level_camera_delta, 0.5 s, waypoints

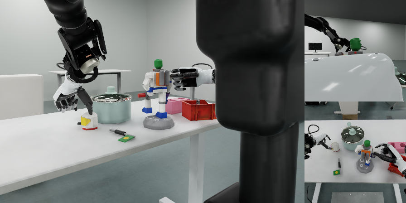R 62 64 907, -84 -33 -44, -46 -1 89, 25, tips -67 134 179, -67 174 195, -65 125 142, -84 131 131, -103 137 119. L -245 184 828, 36 77 53, -82 -1 58, 74, tips 37 96 194, 37 198 206, 46 124 155, 66 127 146, 87 134 139. Camera 254, 0 18 98, 100 0 0

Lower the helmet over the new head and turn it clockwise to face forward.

R500500500500500500475t500500500i500499500 L507513510500499499506t500500500i500500500m500500500
